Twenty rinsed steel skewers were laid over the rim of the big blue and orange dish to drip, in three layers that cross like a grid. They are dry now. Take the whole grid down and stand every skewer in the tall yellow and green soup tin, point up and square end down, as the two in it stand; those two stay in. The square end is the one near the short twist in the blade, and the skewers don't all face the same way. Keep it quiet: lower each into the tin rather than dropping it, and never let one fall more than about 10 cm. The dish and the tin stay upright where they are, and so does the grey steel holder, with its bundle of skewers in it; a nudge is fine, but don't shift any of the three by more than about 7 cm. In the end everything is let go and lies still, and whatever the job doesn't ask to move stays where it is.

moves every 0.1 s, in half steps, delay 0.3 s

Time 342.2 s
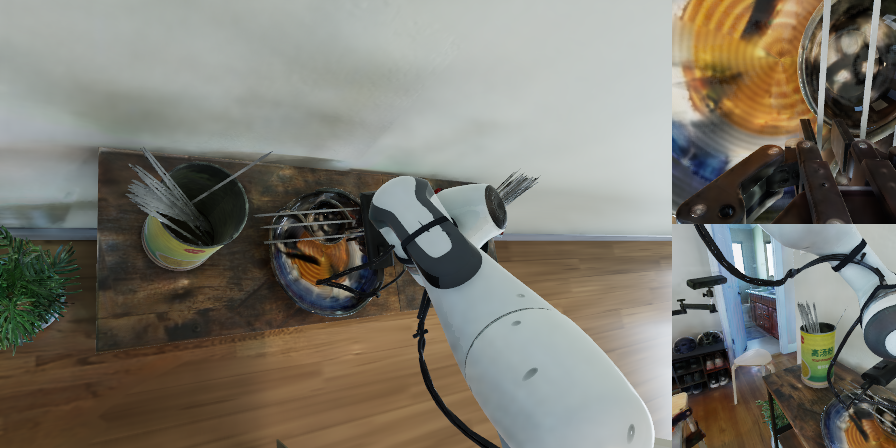C557 R612679303486599507480490597019e575550210

R500502500500498500493
hold
hold
hold
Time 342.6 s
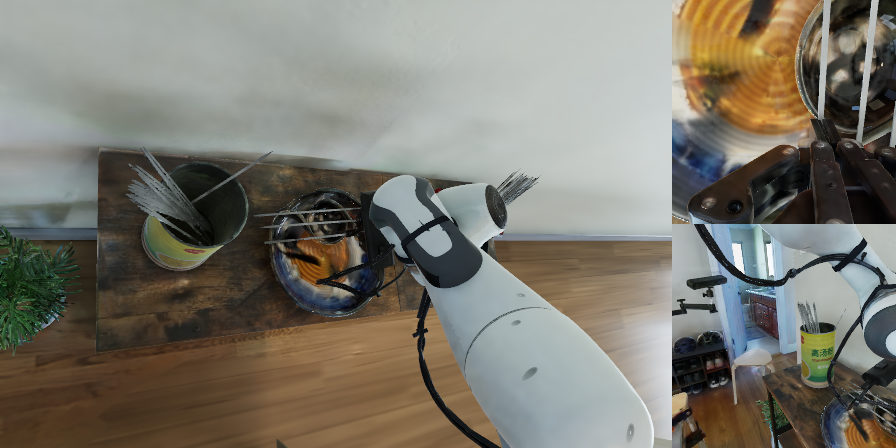C557 R612679303486599507479490597004e575550210

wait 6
R499490498
R499478496
R491444493500498500497
R483412489501494502497
R462366484505474509497
R447332476510454516497
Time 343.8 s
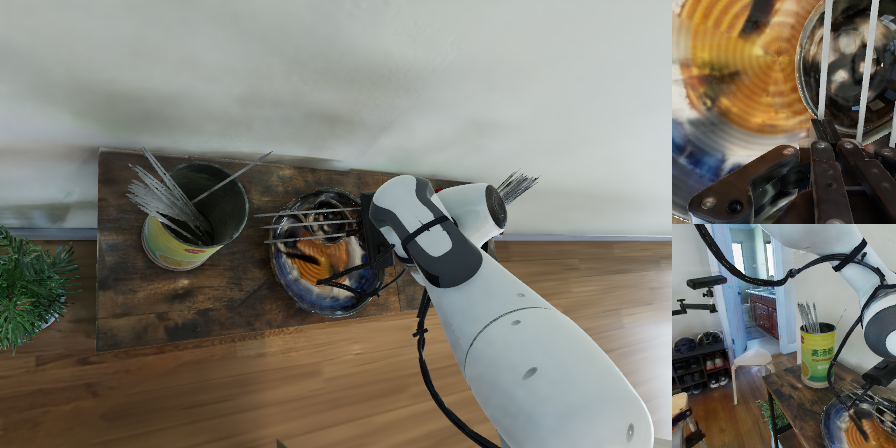C557 R612679304486599507478490597003e575550209

R436322468517434519497
R431326461523424524497
R427340456528420524497
R422352453531418527497
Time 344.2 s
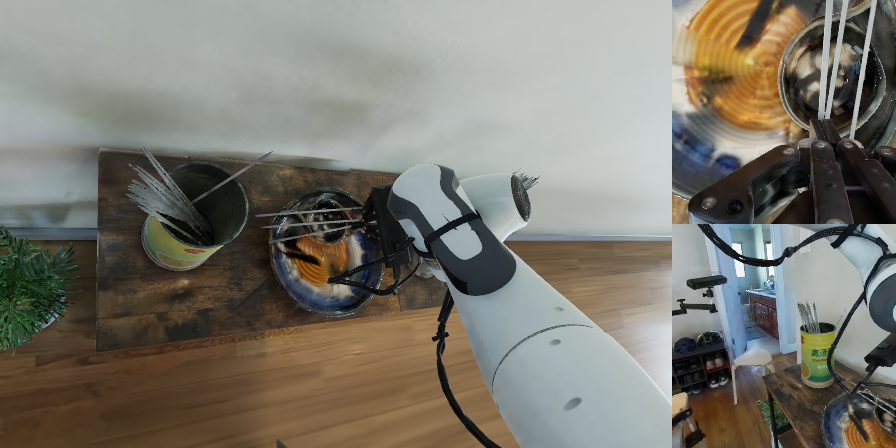C557 R607665305479597509466484593003e575544205

R417360457537420527497
R414364460541420526497
R412366461545424524497
R410366462547426526497
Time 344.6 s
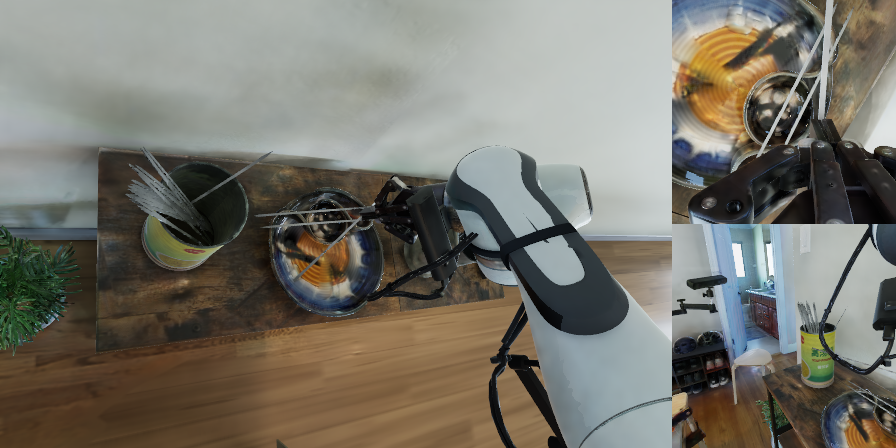C557 R598643303463592511436466569003e578536194

R408368462551428524497
R408368462555430523497
R409372464559432522497
R409374464561434523497
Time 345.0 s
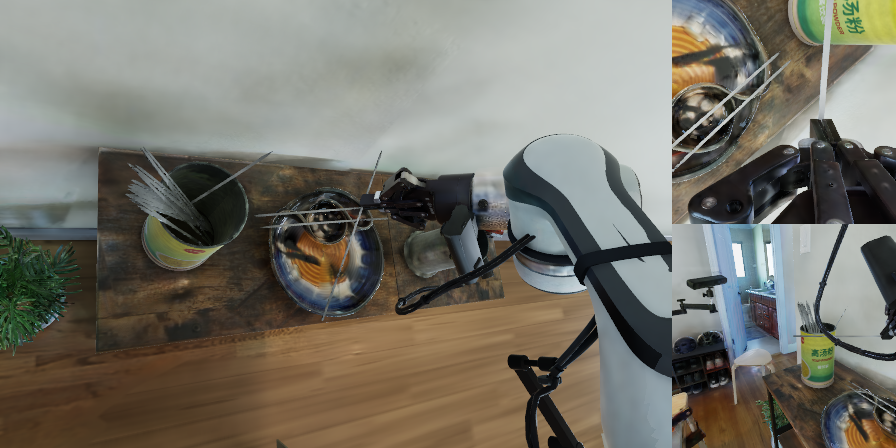C557 R585624301446583513422445529003e578531187

R407376465563438522497
R407378465565442522497
R405382466569446520497
R403384466571448521497
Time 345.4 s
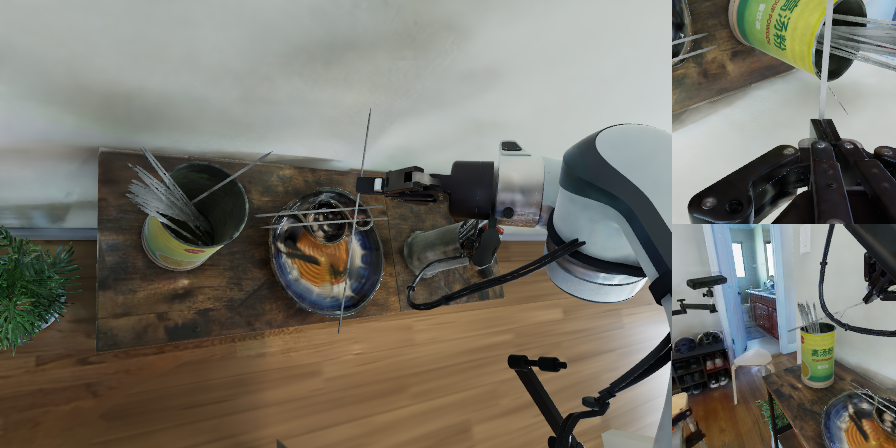C557 R571606300431571515428433482003e578527181

R399388466573452521497
R396394463575454520497
R393400462578458521497
R389406463579462521497
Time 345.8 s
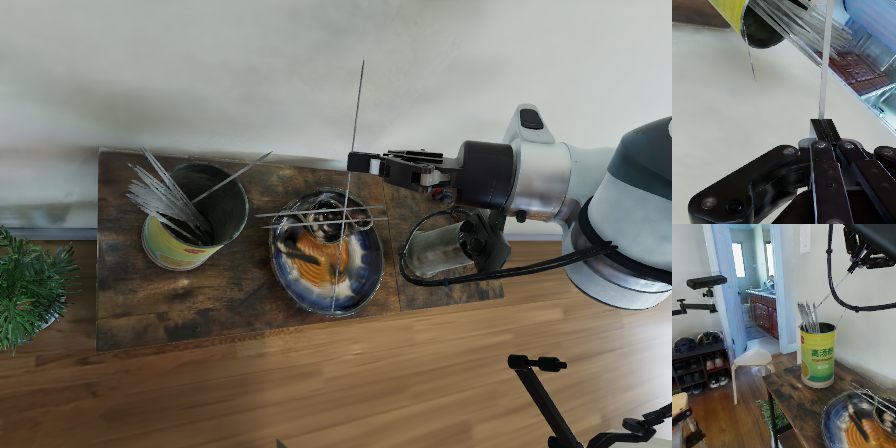C557 R557589299419556516447440440003e576525177

R381416464579466521497
R373424464579470519497
R373450466564478513497
R377474469548486509497
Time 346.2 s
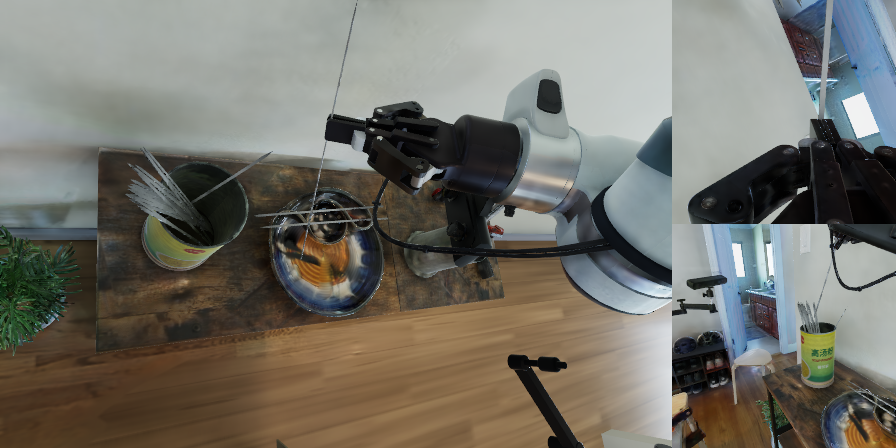C557 R541573298409539516470466411003e574524174

R408500475529494505497
R437516478515500501497
R470516481506502498497
R489508481
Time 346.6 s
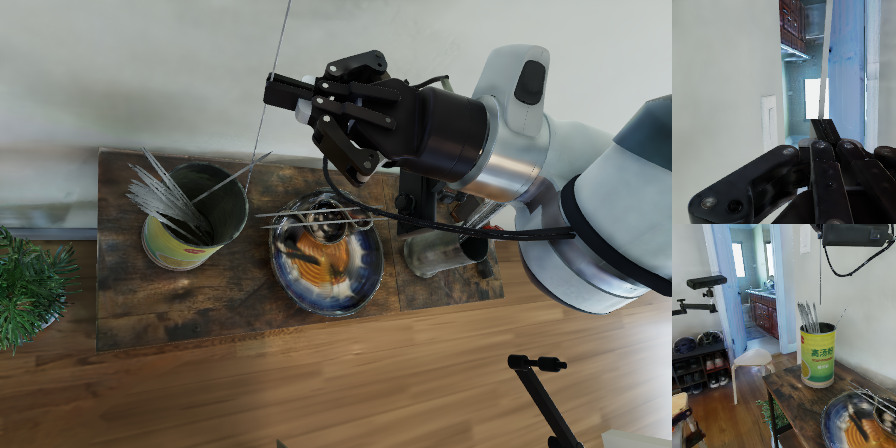C557 R522565297404525514484495401003e571523172

R498502482
R498498484
R498498484
R498498482
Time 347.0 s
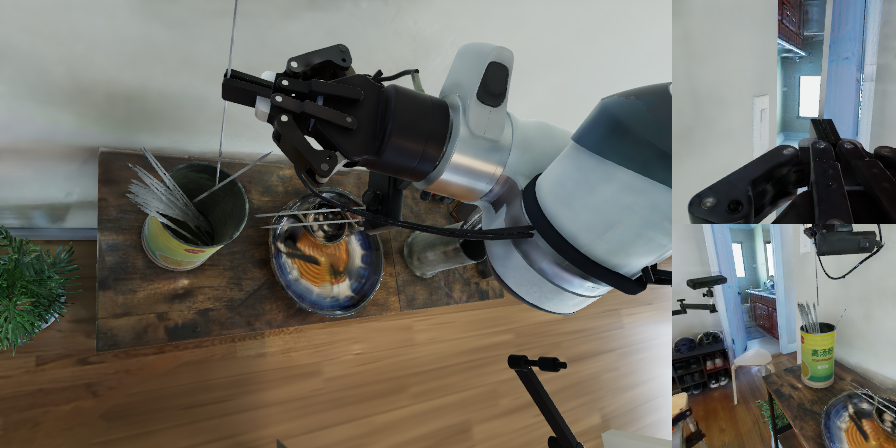C557 R516567296404524514485499401003e570523171

R498498482
R497498484
R499500490
R501500496
hold
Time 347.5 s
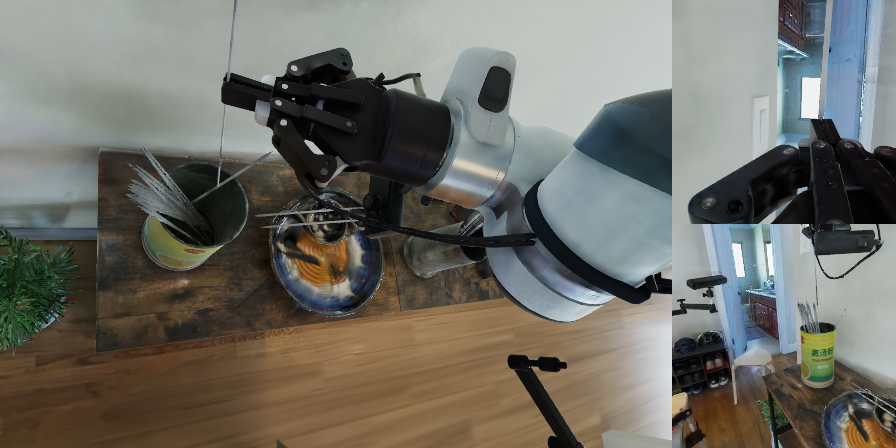C557 R516567295404524515484500401003e570522170

R501502504
R502502506
R499500504
R499500504
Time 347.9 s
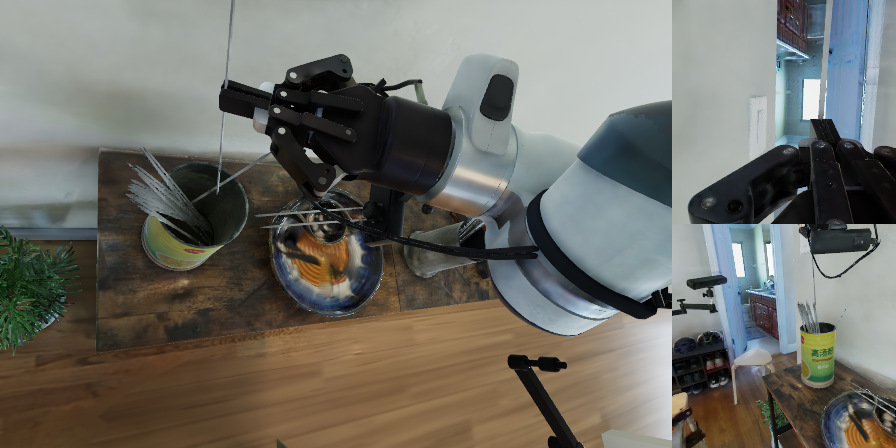C557 R516567293404525516483500401003e569521167

R499500504
R499500504
R499500504
R499500504
R499500504
R499500504
R499498504
R499498504
R499496503
hold
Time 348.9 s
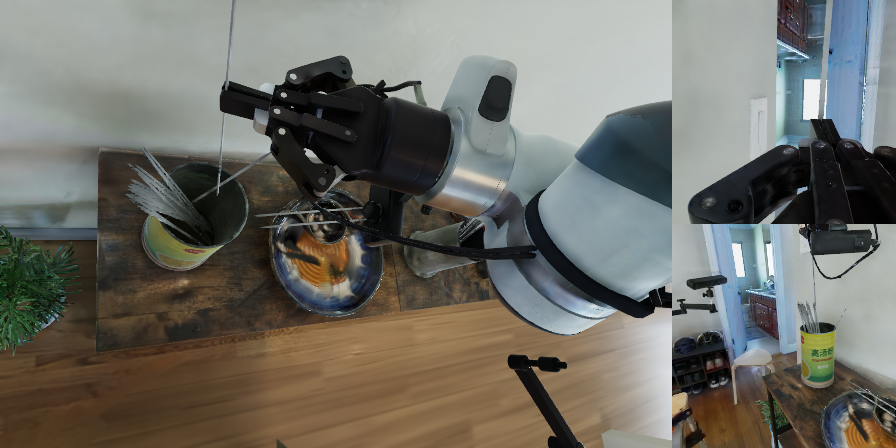C557 R516568294404525516483500401003e569522168

hold
hold
hold
R501512497
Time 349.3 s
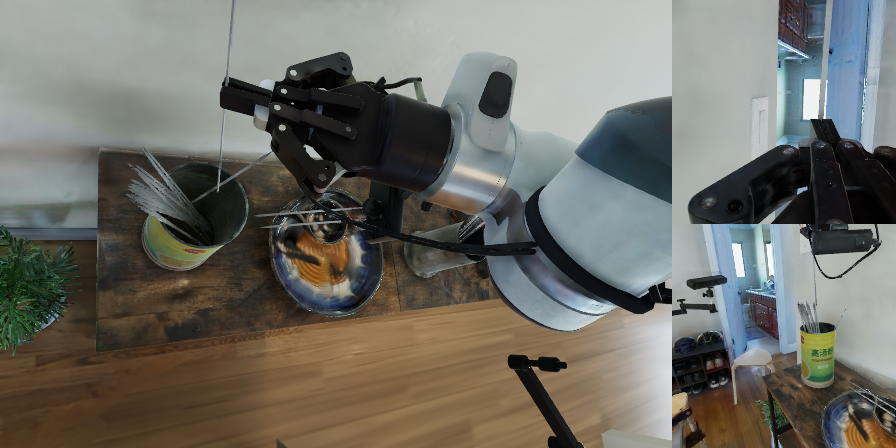C557 R516567294404525516483500401003e569522168

R503522497
R508556497
R511586494
R514622493
R518644491
R520654491
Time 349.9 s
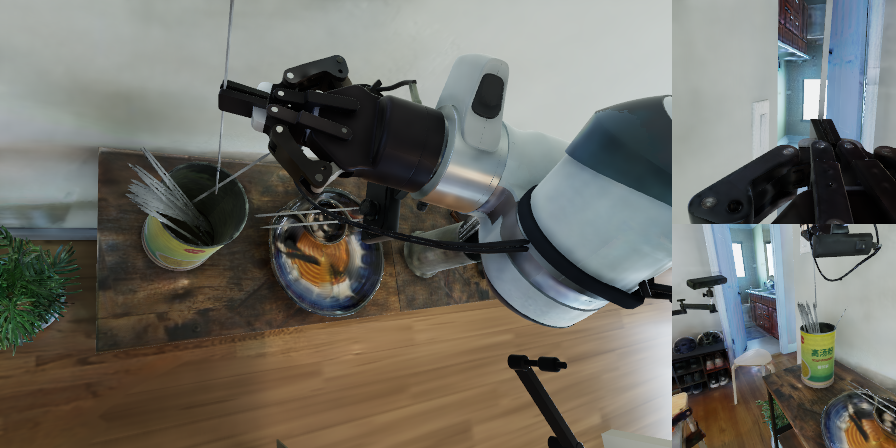C557 R516570295404525516483498401003e570522170

R521656493506502500497
R521654495506504500497
R521650495506504500497
R520636495506502500497
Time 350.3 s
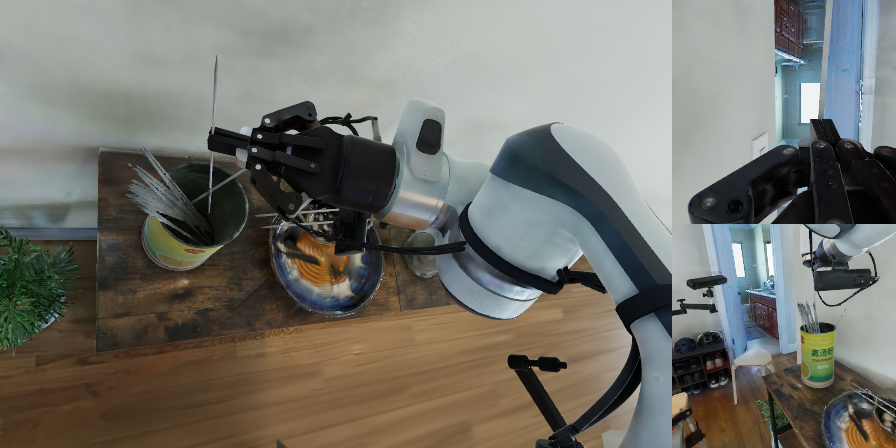C557 R518590294404525514485497401003e571525177

R519622493506502500497
R518600496506502500497
R516582497508504499497
R512556498508504499497
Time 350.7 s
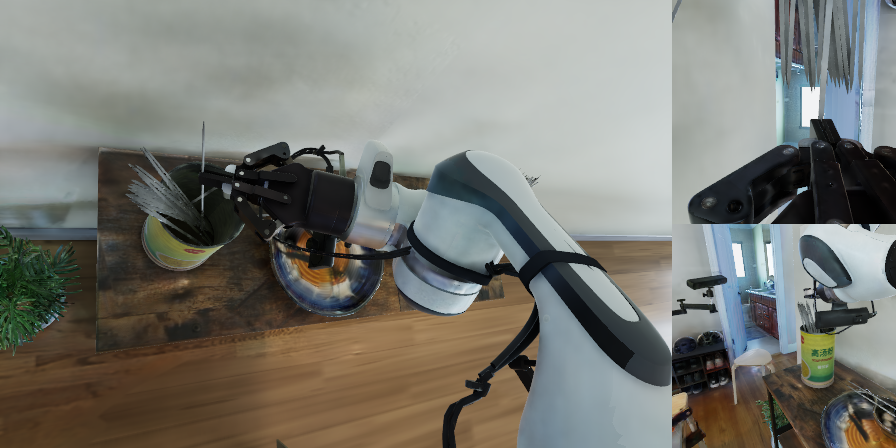C557 R521612294404525514485497401003e572529186

R509538497508502497497
R508520497506502498497
R508508497506502498497
R508502497506502498497
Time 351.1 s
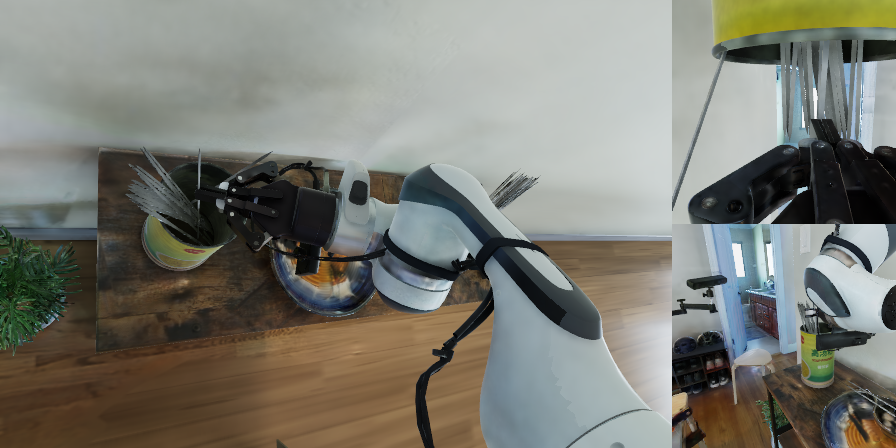C557 R522625293404524515484497401003e574533192

R508502497508502497497
R508502497508502497497
R508502497508502497497
R506500498
R503500497
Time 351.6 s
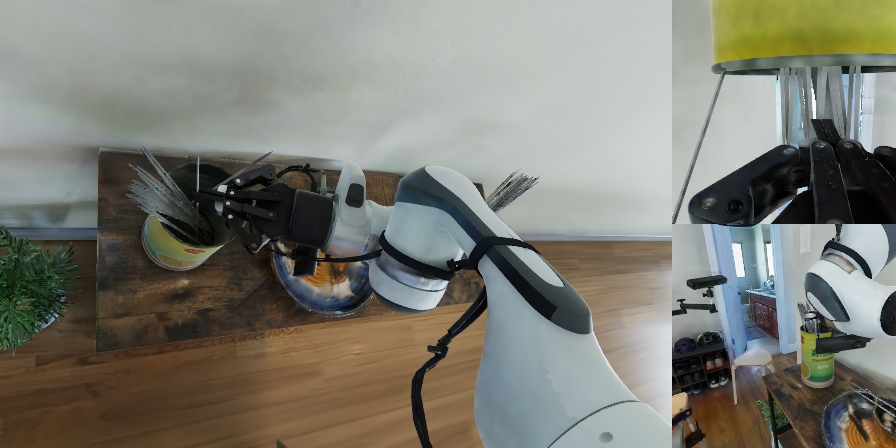C557 R522626293404524515484497401003e574534193

R500498494
R497498492
R495498493
R498496494
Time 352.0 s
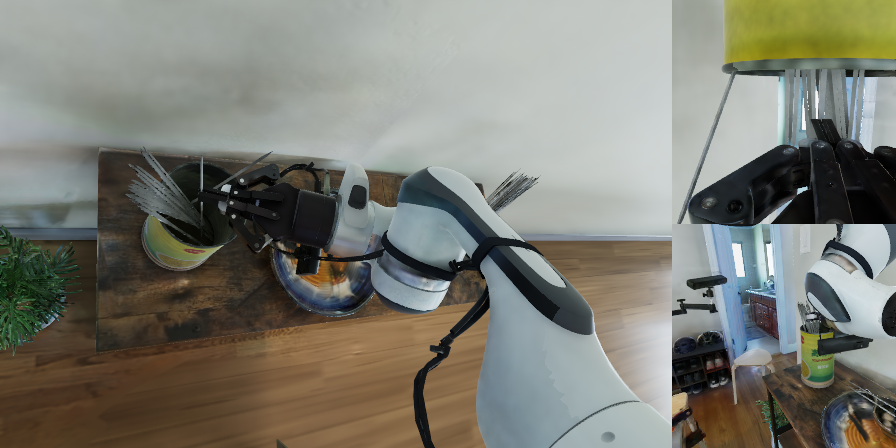C557 R523627294404524516484500401003e574534193

R499494496
R501494497
R502496499
hold
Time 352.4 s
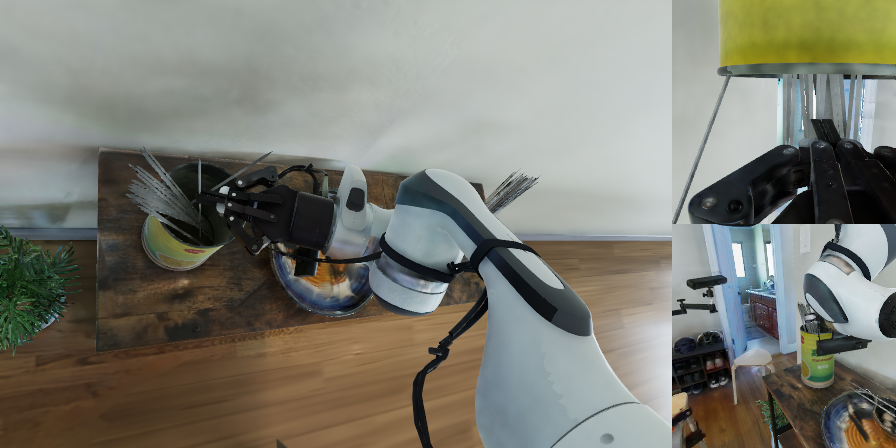C557 R523627293404524516484500401003e574534193

hold
hold
hold
R498502501498500501516
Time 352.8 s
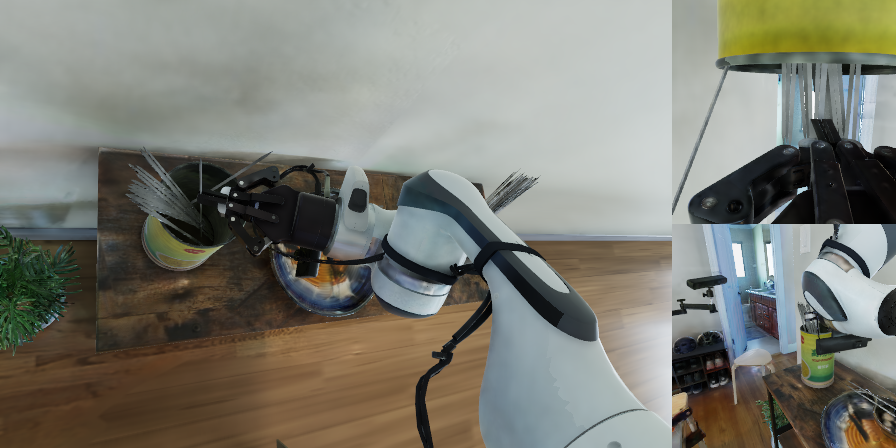C557 R523626293404524516483501401003e574533192

R498502501498500501516
R498502501498500501515
R499502503498500501505
hold
hold
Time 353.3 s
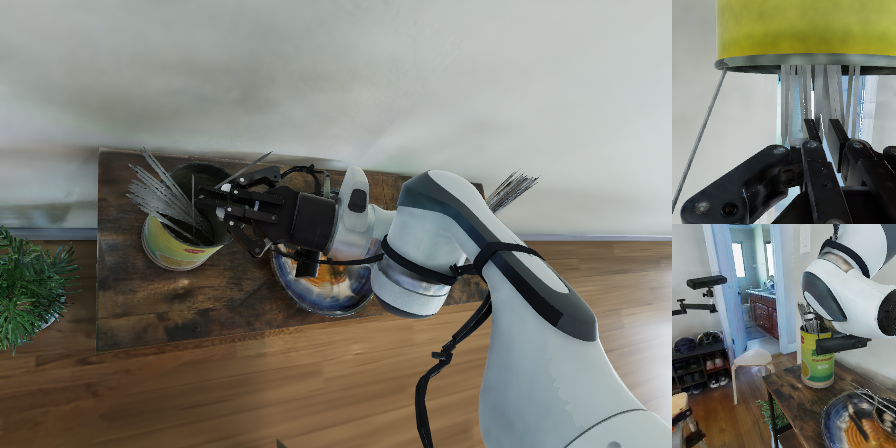C557 R523626293404524516483501401016e574533192

hold
hold
hold
hold
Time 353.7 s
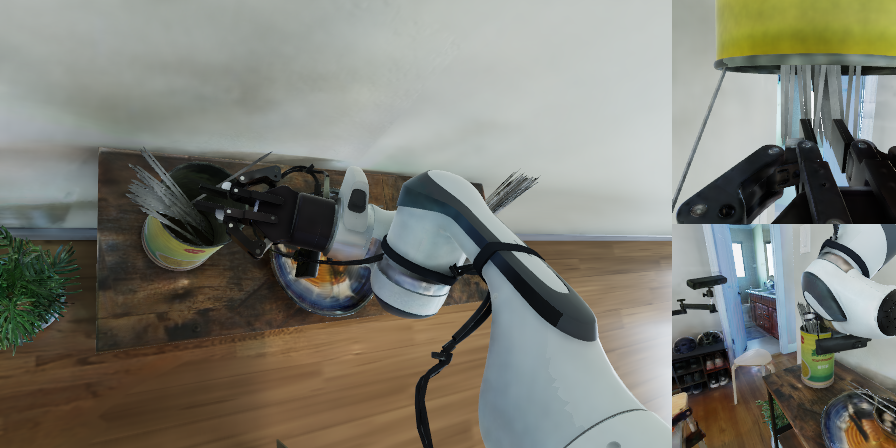C557 R523626293404524516483501401019e574533192

hold
hold
hold
R512498498
R523496492
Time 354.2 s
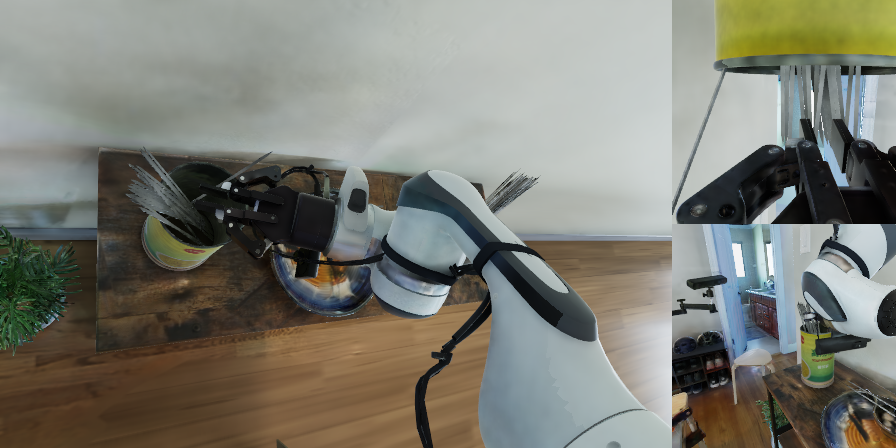C557 R523626293404524516483500401019e574533192

R560494479502498493500
R591492464501498485500
R619494452504494464500
R629490444505490449500
R627494446505488437500
R624502454505488430500
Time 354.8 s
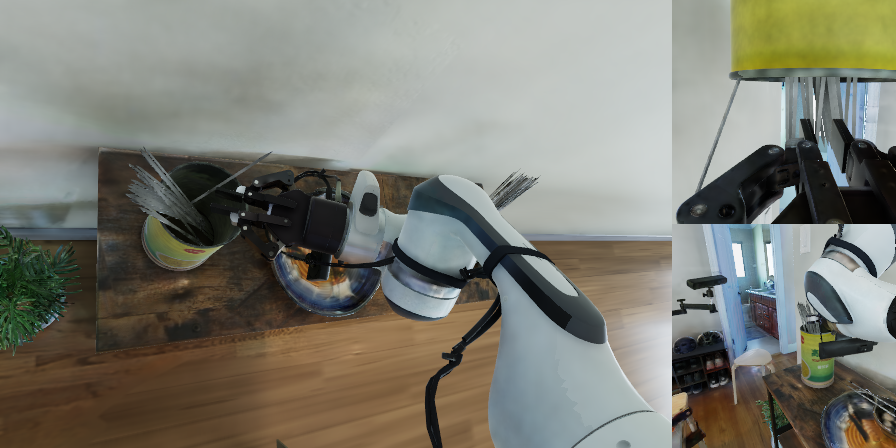C557 R531628292406528517482501402019e576532191

R616520467504486427500
R613536479504486427500
R603558497502484427500
R596570513500482428500
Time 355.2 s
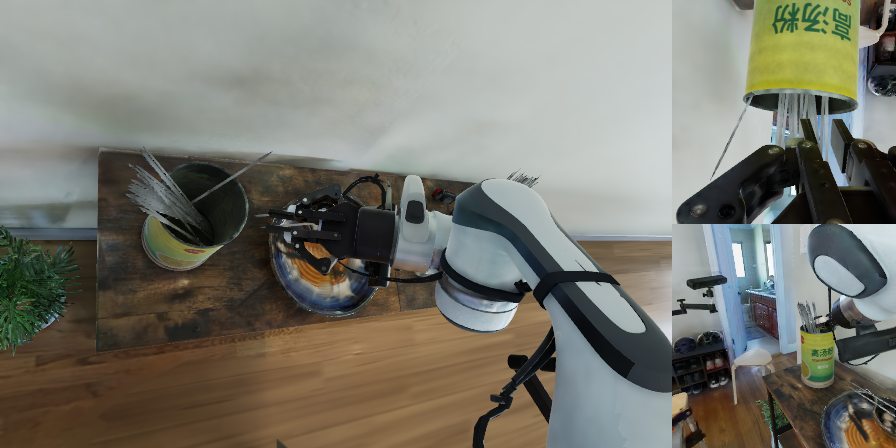C557 R548629289415550515487507401019e576529184

R581582531500480428500
R571592545498480429500
R556604557495480427500
R547612562494478428500
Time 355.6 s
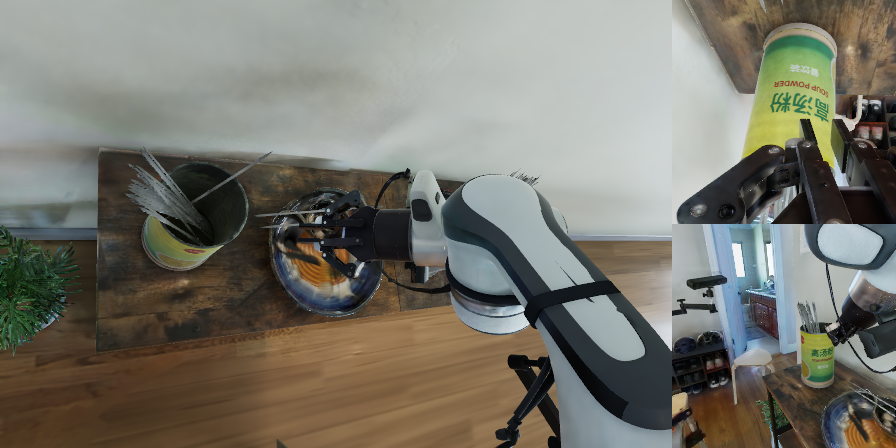C557 R565637288441580510498512401019e575527181

R535616564492478431500
R529616564491480433500
R520608557493484450500
R515602550496488463500
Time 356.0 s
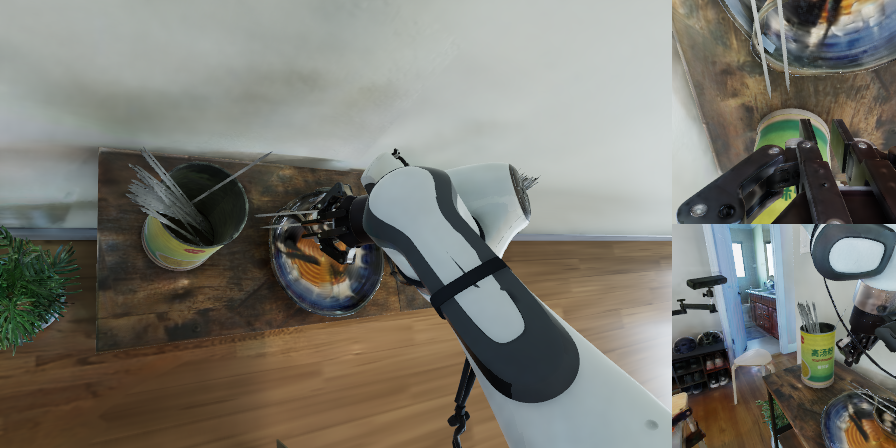C557 R572651294471596505511508401019e571531189

R515578537498492477500
R520554527499496485500
R521532518500498489500
R522516514501498491500
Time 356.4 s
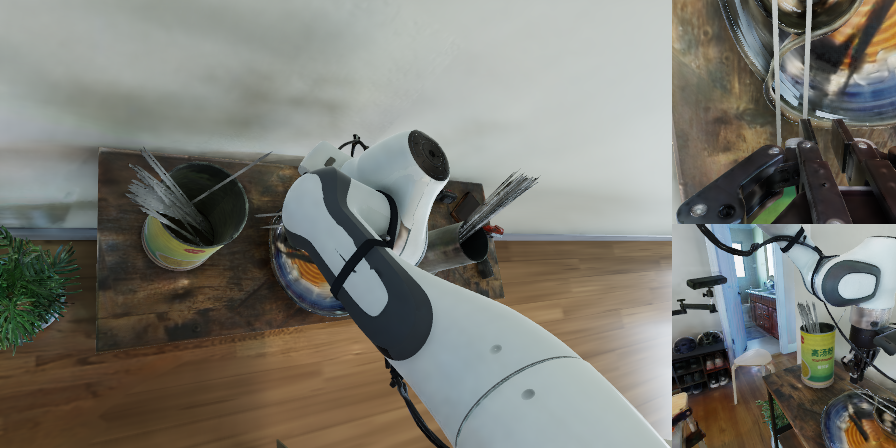C557 R572668300493600500520501402019e566539200

R518508509501498491500
R517504507499496492500
R517502505499496492500
R515502505499496492500
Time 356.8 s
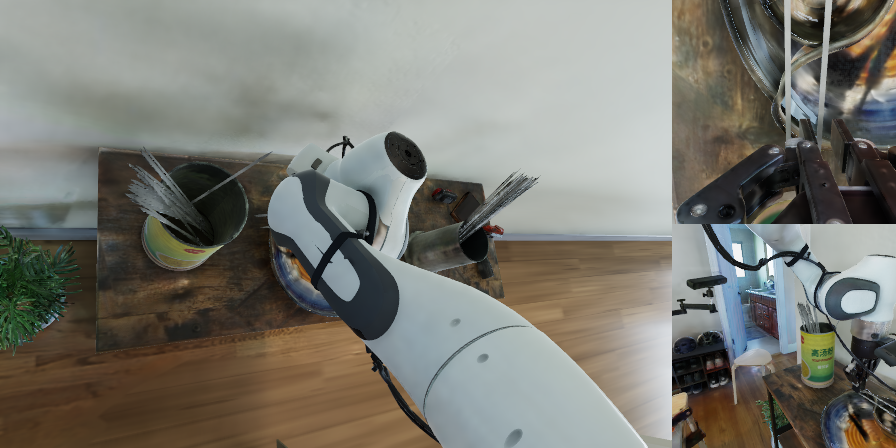C557 R572674302495600500520501402019e565543204

R517502505499496492500
R515500505499496492500
R515500505499496492500
R512500504500498494500
R507500502
hold
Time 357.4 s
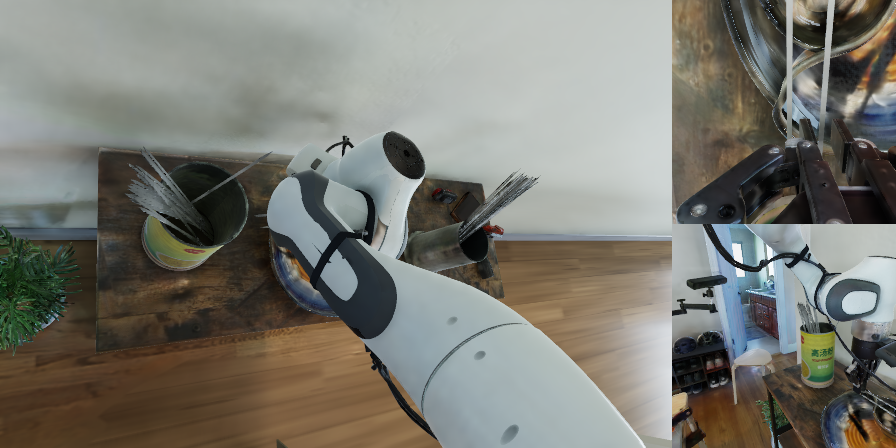C557 R573675302496600500520501402019e565544205

hold
hold
hold
R499506498
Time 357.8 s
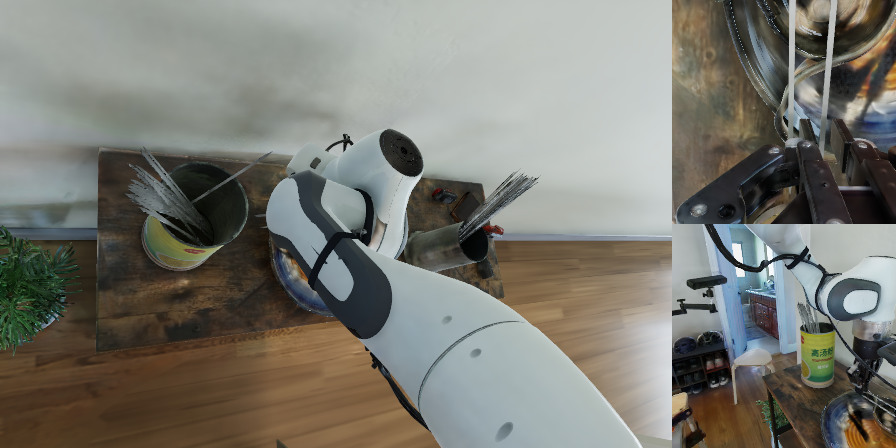C557 R574675303499600500521500402019e565544205

R497514499
R497518499
R499522498
R498518501
R498514501
R496508501
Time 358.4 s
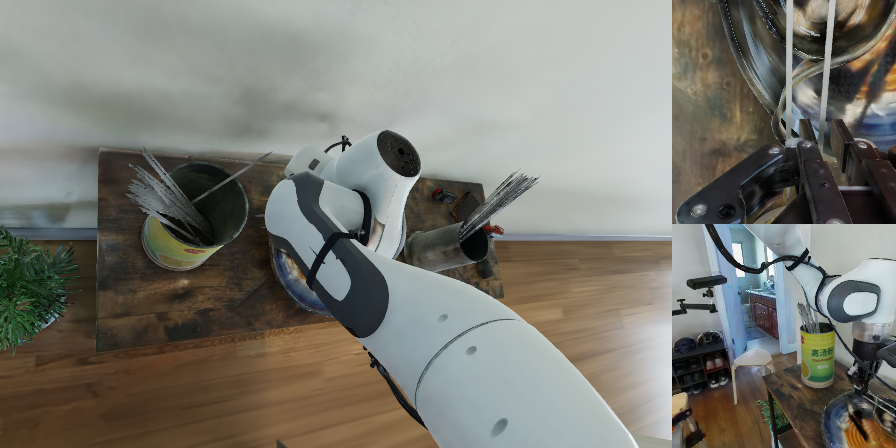C557 R574676303499600499521500402019e565545205

R497504503
R497502503
R497500503
R496500501
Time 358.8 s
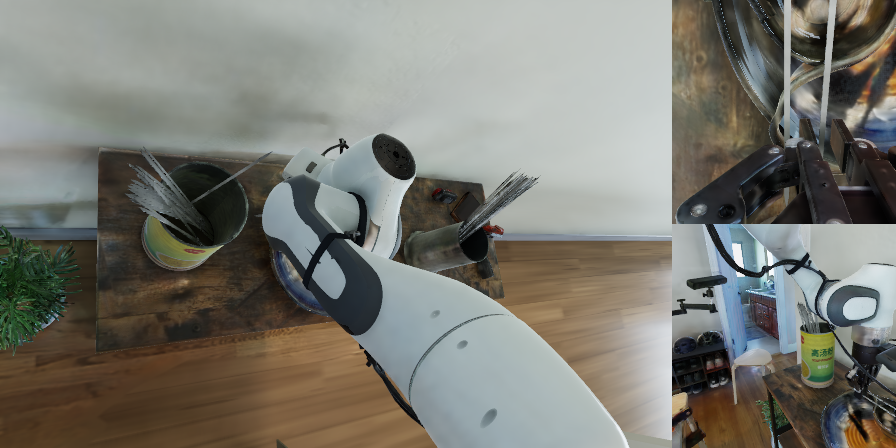C557 R575678302500600499521499402019e565546206

R496502499
R496502499
R497502499
hold
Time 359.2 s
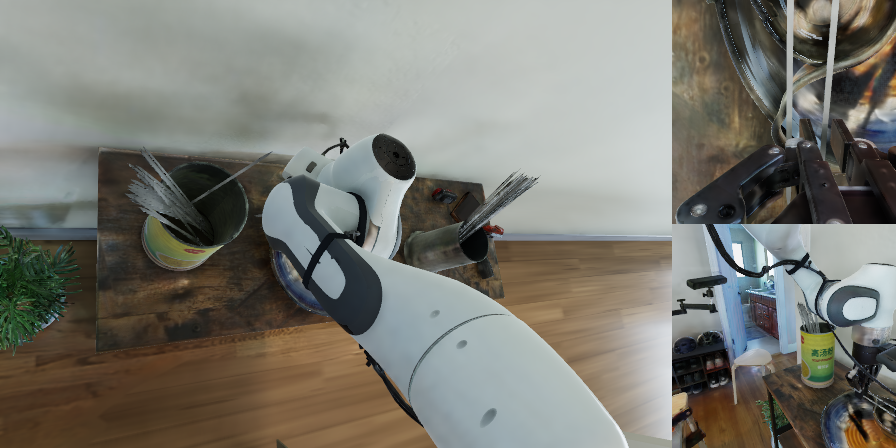C557 R575678303500600500521500402019e565546206

hold
hold
R499500498501500502482
R499500498501500502482
R499498498501500502484
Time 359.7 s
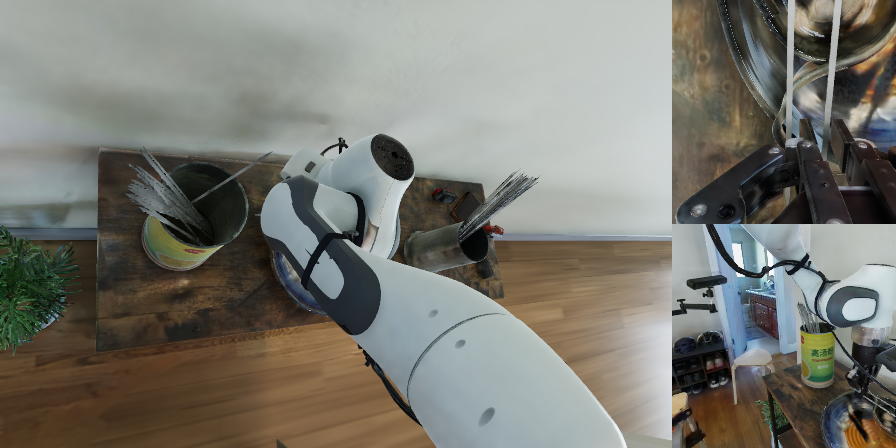C557 R574679303500600500521500402019e565546207

R499498496498500501494
hold
R497498497
R497498497
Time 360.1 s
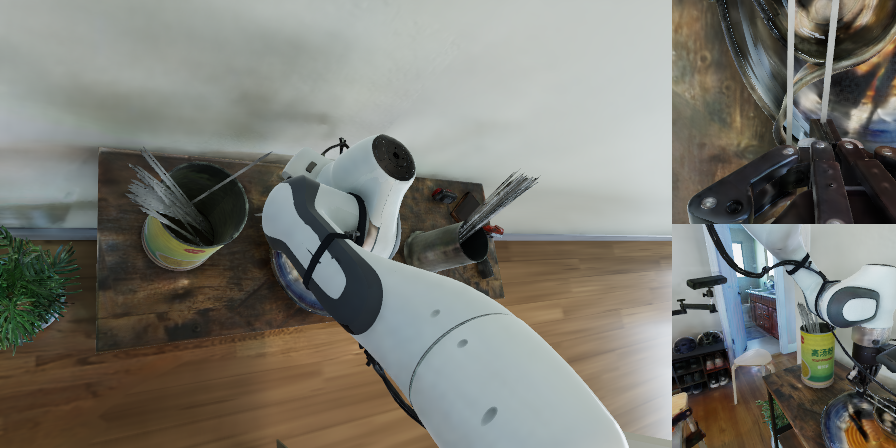C557 R574679303499600500521500402004e565546207

R499498496
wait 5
R502488499
R504478501
R511448502503500501497
R519418506
R521376505504502511497
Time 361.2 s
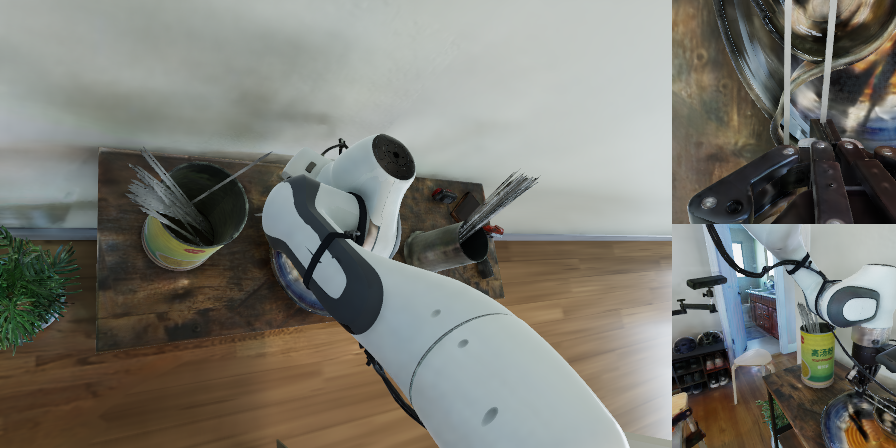C557 R574678302499600499521499402003e565546206

R522344503505504521497
R513322502508508533497
R502312499509510543497
R489314498508510548497
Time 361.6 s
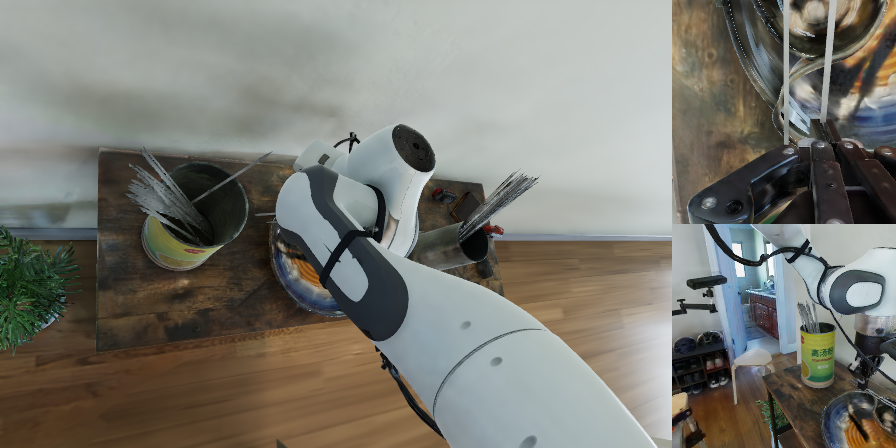C557 R575668303496600499519500402004e566542202

R478318497509510550497
R468324499507510550497
R461330499507510550497
R455334499505510549497
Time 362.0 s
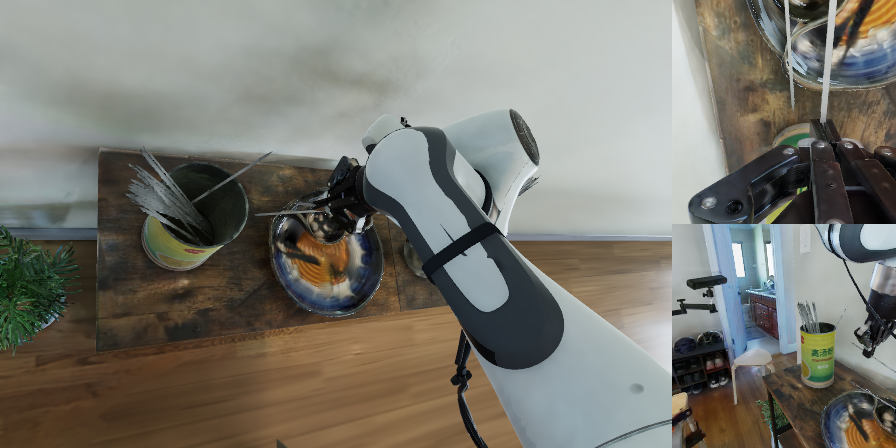C557 R575641303474597503511506401004e572533192

R451338500505510549497
R444340499505510549497
R441344500503512550497
R434348498498512549497
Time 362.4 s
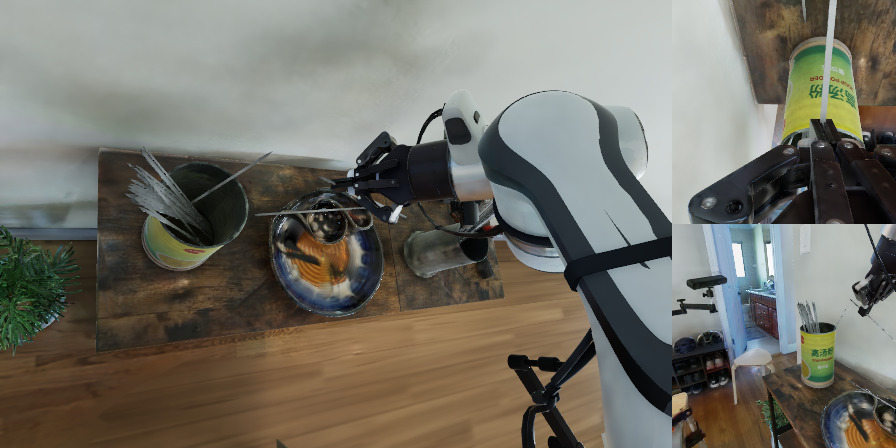C557 R567614302449585507502510401004e574528184

R428350496497512550497
R422356496494512549497
R415360494494512549497
R406368493492512549497
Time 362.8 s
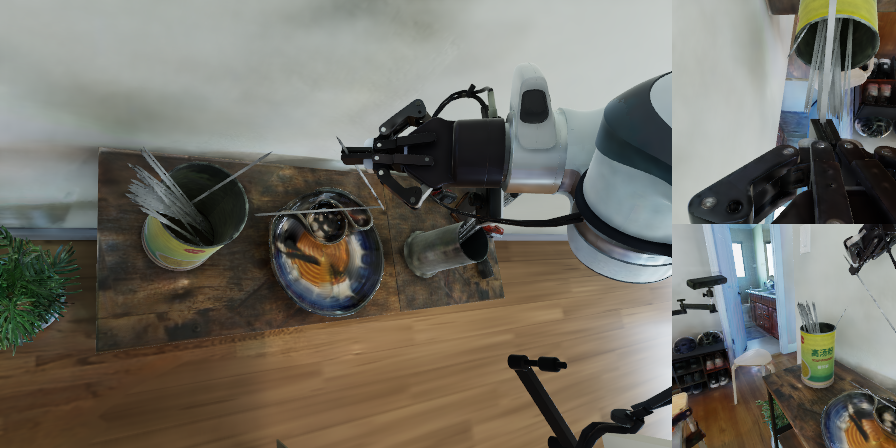C557 R556589301427567511496512401004e575526179

R399376491492512549497
R387398487491512546497
R379418481490510544497
R384458479490508533497
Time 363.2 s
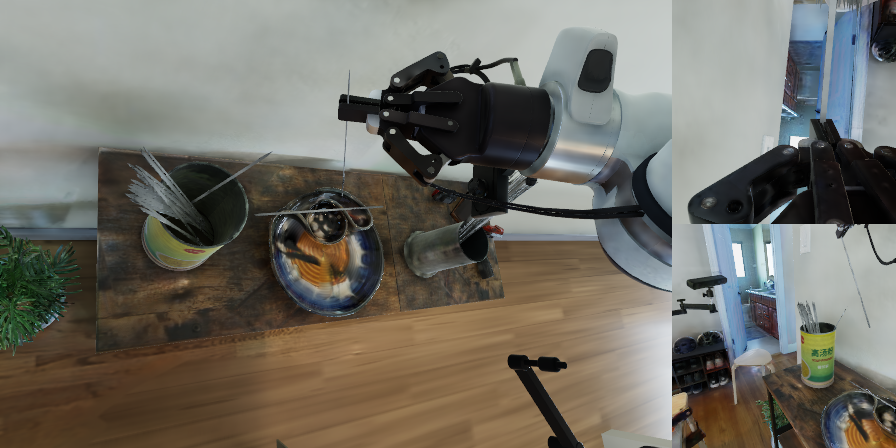C557 R541566300412545513489509401004e574524175

R395492484491510522497
R427518492491510510497
R452528496492510503497
R483526500496510499497
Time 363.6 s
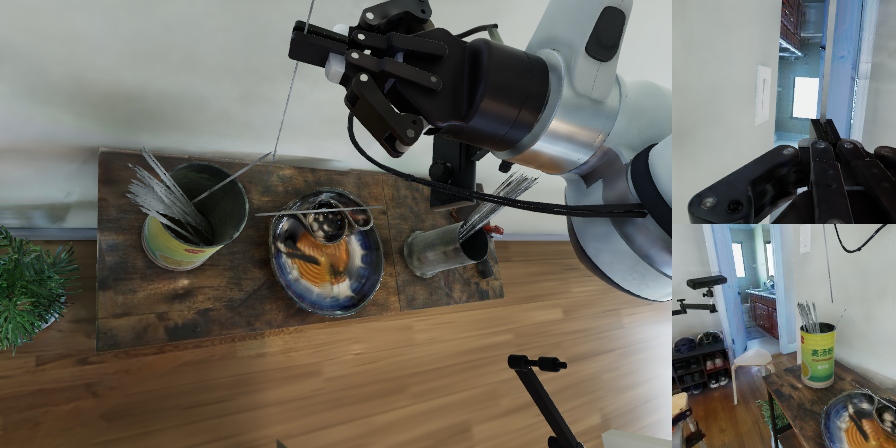C557 R521551297404524513488504401004e571523172

R501520504497510497497
R511516507497510497497
R511514507499510496497
R511512507499510496497
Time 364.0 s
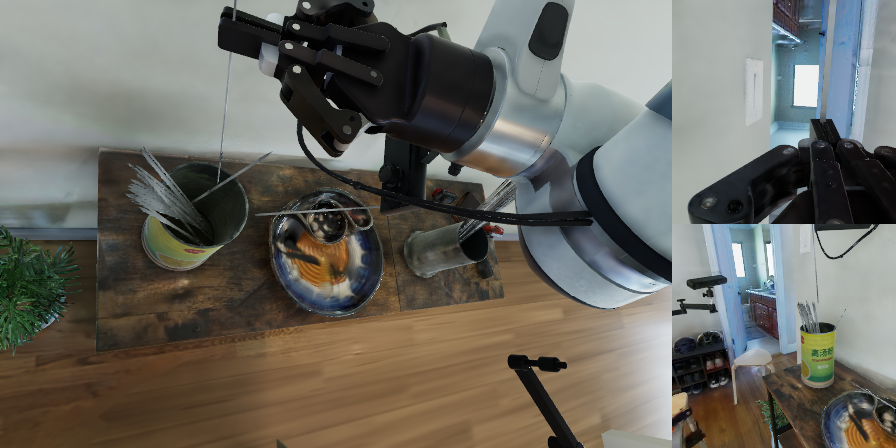C557 R512553296403520512488501401004e569522170

R511512507497510497497
R508510504497508499497
R505506502
R503504501
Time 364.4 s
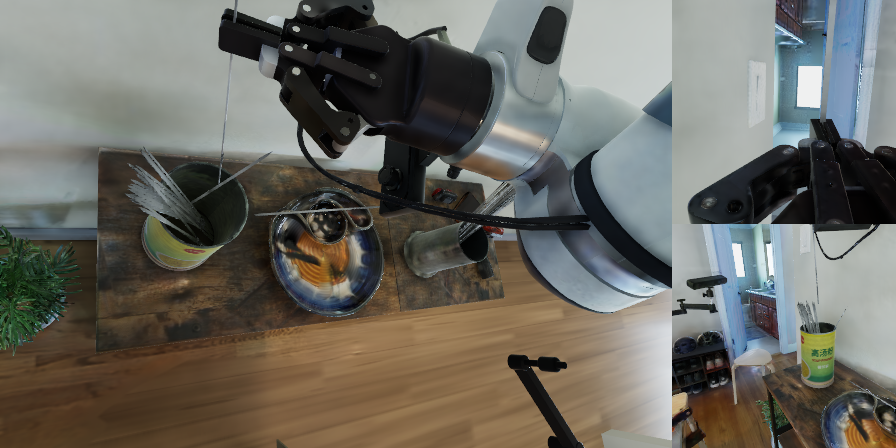C557 R512553296403521514486501401004e569522169

hold
hold
hold
hold
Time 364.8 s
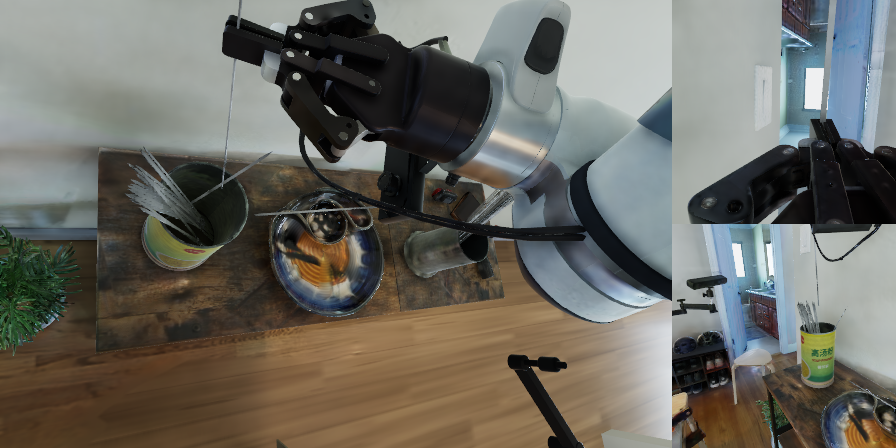C557 R513554296404521517483500401004e569522168

R501510502
R503524501
R506560500
R509590501
R513628502
R514652504506496500497
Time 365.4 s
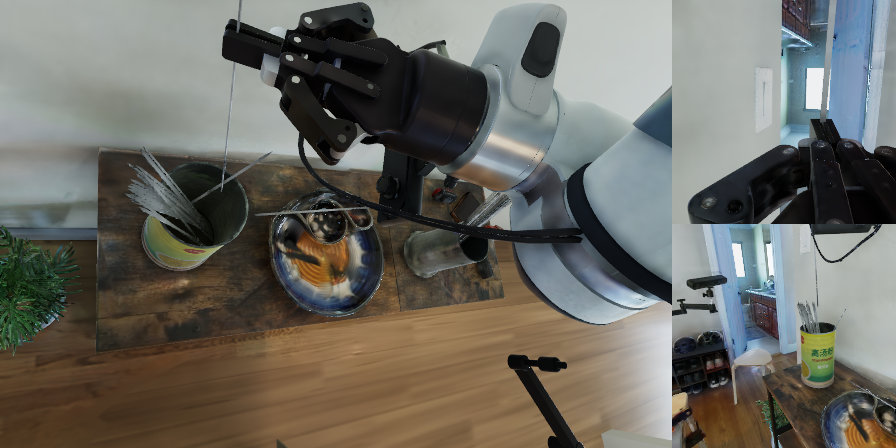C557 R513556296404521517482499402004e569522168

R515664505506496500497
R515668505507496502497
R515664507507498502497
R515660507507498502497
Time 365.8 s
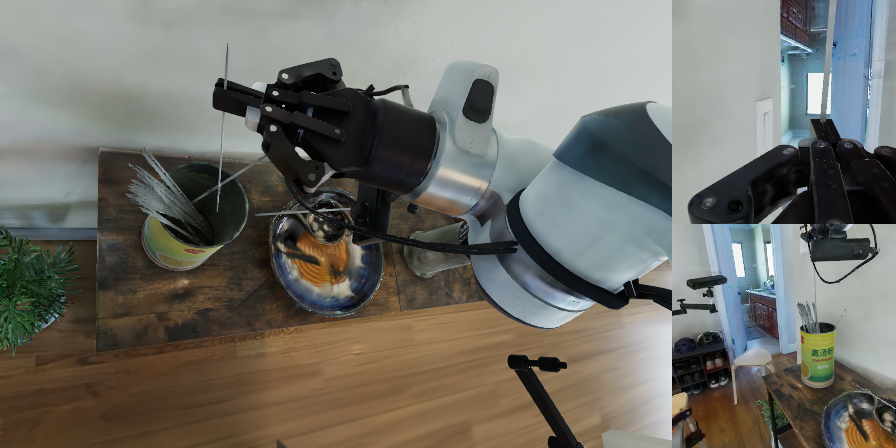C557 R516573295404522517482497402004e570522171

R513646508507498502497
R513632508507496502497
R512608509507496502497
R510588509509498501497
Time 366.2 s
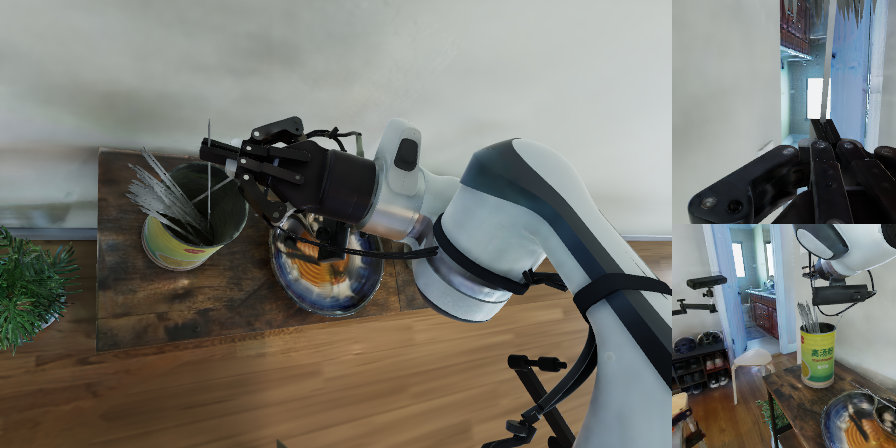C557 R518598295404522517482497402004e571526179

R508560510509498501497
R505542509509498501497
R503522509509498501497
R503510509507498502497
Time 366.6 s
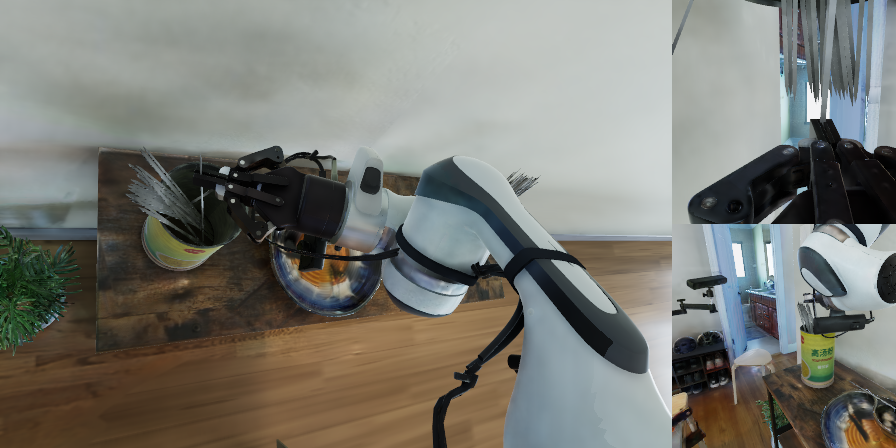C557 R519613294404522516482496402004e573530186

R503504509507498502497
R503504508507498502497
R503504508507498502497
R501504508507498502497
